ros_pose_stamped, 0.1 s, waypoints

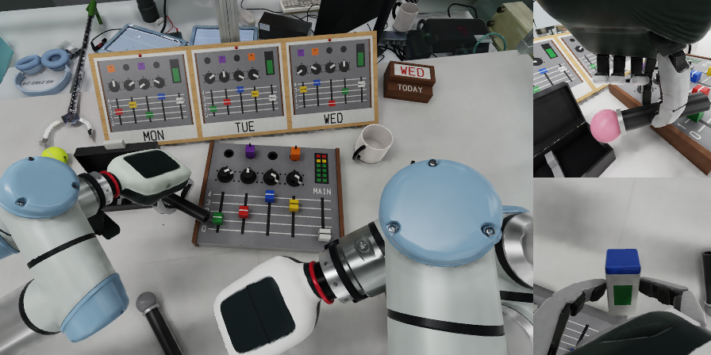R 147 4 210, 0 0 -100, -26 97 0, 31, tips 27 105 205, 30 150 206, 11 102 144, -14 105 142, -31 108 141. L 461 185 102, -8 -2 -100, 82 -57 -6, 30, tips -29 98 211, -32 141 212, -14 98 148, 10 103 143, 26 109 141. Camera 157 -4 779, 46 -5 -89, -12 -99 0
right_pose: {position: {x: 0.1468, y: 0.0044, z: 0.2101}, orientation: {x: -0.131, y: 0.991, z: 0.000, w: 0.001}}
right_gripper: {position: 0.0308}
right_thumb: {thumb_x: 0.0268, thumb_y: 0.1051, thumb_z: 0.2052}
right_index: {index_x: 0.0295, index_y: 0.1497, index_z: 0.2059}
right_middle: {middle_x: 0.0109, middle_y: 0.1022, middle_z: 0.1441}
right_ring: {ring_x: -0.0140, ring_y: 0.1046, ring_z: 0.1422}
right_little: {little_x: -0.0314, little_y: 0.1079, little_z: 0.1413}
left_pose: {position: {x: 0.4607, y: 0.1853, z: 0.1024}, orientation: {x: -0.884, y: -0.466, z: 0.041, w: 0.013}}
left_gripper: {position: 0.0297}
left_thumb: {thumb_x: -0.0294, thumb_y: 0.0978, thumb_z: 0.2112}
left_index: {index_x: -0.0317, index_y: 0.1415, index_z: 0.2122}
left_middle: {middle_x: -0.0145, middle_y: 0.0978, middle_z: 0.1479}
left_ring: {ring_x: 0.0097, ring_y: 0.1034, ring_z: 0.1433}
left_little: {little_x: 0.0264, little_y: 0.1087, little_z: 0.1408}

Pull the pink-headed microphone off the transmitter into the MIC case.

right_pose: {position: {x: 0.1470, y: 0.0041, z: 0.2103}, orientation: {x: -0.127, y: 0.992, z: -0.002, w: -0.001}}
right_gripper: {position: 0.0000}
right_thumb: {thumb_x: 0.0269, thumb_y: 0.1049, thumb_z: 0.2053}
right_index: {index_x: 0.0295, index_y: 0.1495, index_z: 0.2058}
left_pose: {position: {x: 0.5095, y: 0.2656, z: 0.0885}, orientation: {x: -0.800, y: -0.599, z: 0.020, w: -0.005}}
left_gripper: {position: 0.0000}
left_thumb: {thumb_x: -0.0295, thumb_y: 0.0974, thumb_z: 0.2114}
left_index: {index_x: -0.0317, index_y: 0.1410, index_z: 0.2121}
left_little: {little_x: 0.0264, little_y: 0.1087, little_z: 0.1406}
